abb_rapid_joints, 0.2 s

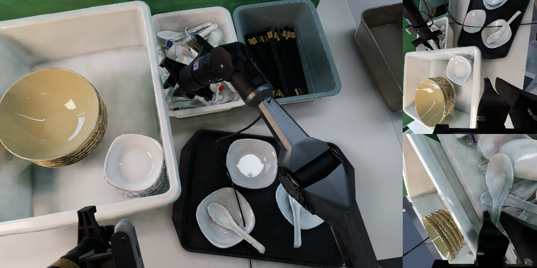R joints 24 146 -142 25 65 50, 512 37 103, 23 55 -80, -41 -69 -59, 28. L joints -40 51 -52 0 61 50, 174 145 225, 41 -36 -84, -91 -9 -41, 15. Camera 132 18 793, 34 -5 -94, -13 -99 0
T_ROB_R: MoveAbsJ [23.5,145.6,-142.5,25.4,64.8,50.4], vmax, fine, tool0;
T_ROB_R: g_MoveTo 28.0;
T_ROB_L: MoveAbsJ [-40.2,51.5,-52.0,0.0,61.1,50.1], vmax, fine, tool0;
T_ROB_L: g_MoveTo 14.8;

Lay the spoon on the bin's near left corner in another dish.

T_ROB_R: MoveAbsJ [24.0,149.5,-148.3,23.6,67.1,52.8], vmax, fine, tool0;
T_ROB_R: g_MoveTo 28.7;
